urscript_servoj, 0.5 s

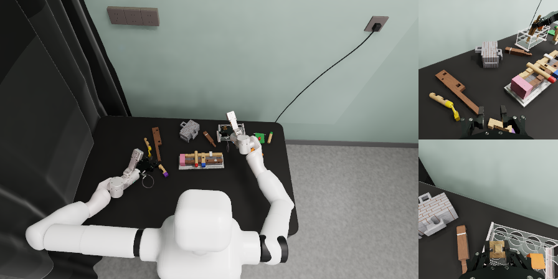R joints 51 23 -49 -66 49 37 -4, 688 -107 124, 75 34 -56, 42 -91 1, 22. L joints -69 87 105 -113 -71 -8 2, 454 274 144, 79 -45 -42, -50 -87 0, 28. Camera -137 -11 1309, 53 0 -85, 3 -100 3
servoj([0.8941, 0.4082, -0.8505, -1.1532, 0.8542, 0.6468, -0.0650]) # right
rq_move(177) # right
servoj([-1.2081, 1.5228, 1.8255, -1.9741, -1.2343, -0.1357, 0.0283]) # left
rq_move(156) # left

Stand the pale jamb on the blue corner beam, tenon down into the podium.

servoj([0.8961, 0.4206, -0.8337, -1.1938, 0.8671, 0.6801, -0.0803]) # right
rq_move(255) # right
servoj([-1.2339, 1.5205, 1.7987, -2.0283, -1.3530, -0.0360, -0.0418]) # left
rq_move(122) # left
